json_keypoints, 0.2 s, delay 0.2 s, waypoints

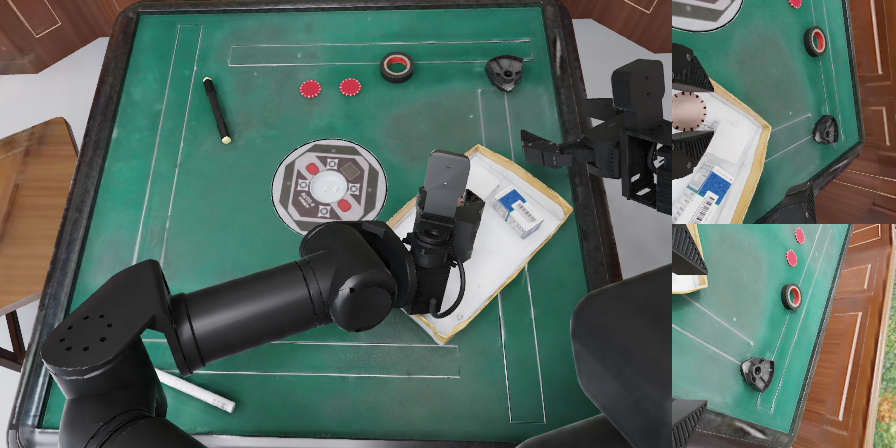R 477 -231 118, 80 13 -59, 16 -99 0, 108. L 421 -55 82, 60 -41 -68, -57 -82 0, 38. Camera 75 197 848, 43 -9 -90, -31 -95 -6
{"right": {"points": [381.7, -246.2, 189.2, 467.0, -167.8, 118.1, 487.3, -293.9, 118.2]}, "left": {"points": [349.1, -5.6, 163.4, 405.2, -79.0, 81.6, 437.8, -31.6, 81.5]}}

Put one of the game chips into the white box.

{"left": {"points": [337.7, -4.3, 160.3, 403.3, -62.4, 77.7, 414.7, -45.9, 77.6]}}
